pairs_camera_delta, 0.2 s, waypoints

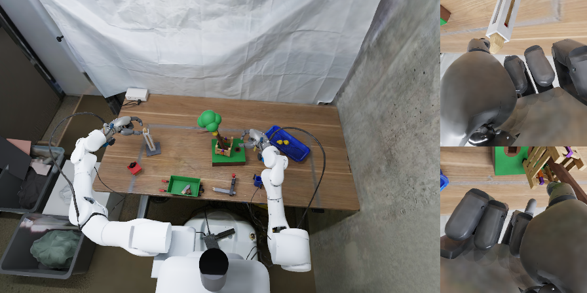R 110 -25 1285, -58 28 76, -32 79 -53, 27, tips -29 -148 234, -26 -182 235, -7 -141 131, 15 -145 126, 32 -145 125. L -420 -95 1299, 55 31 77, -22 -84 50, 34, tips -49 139 238, -48 181 238, -17 134 146, 1 139 144, 16 149 121. Camera 1299, 2 -51 -86

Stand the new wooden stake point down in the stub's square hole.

R: position x=+0 y=+0 z=+0 grip=+3 index index_x=+0 index_y=+0 index_z=+0 middle middle_x=+0 middle_y=+0 middle_z=+0 | L: position x=+6 y=+3 z=+7 rotation rx=-0.2 ry=+0.1 rz=-0.1 grip=+2 thumb thumb_x=+0 thumb_y=+0 thumb_z=+0 index index_x=+0 index_y=+0 index_z=+0
